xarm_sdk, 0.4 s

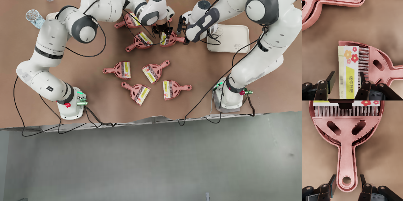R 365 -277 17, 2 10 -99, 97 -25 0, 48. L 405 -122 29, -4 -15 -99, -27 -95 16, 51. Camera -315 8 1161, 22 -1 -98, -7 -100 -1
right.set_servo_cartesian([365.0, -277.1, 17.3, -179.8, -5.9, 75.3])
right.set_gripper_position(457)
left.set_servo_cartesian([405.1, -121.8, 29.0, 171.0, -0.2, -15.5])
left.set_gripper_position(487)

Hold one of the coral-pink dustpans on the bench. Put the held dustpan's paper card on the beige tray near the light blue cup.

right.set_servo_cartesian([363.4, -278.3, 18.7, -179.9, -6.0, 75.3])
right.set_gripper_position(34)
left.set_servo_cartesian([404.0, -123.3, 16.8, 170.9, -0.2, -15.6])
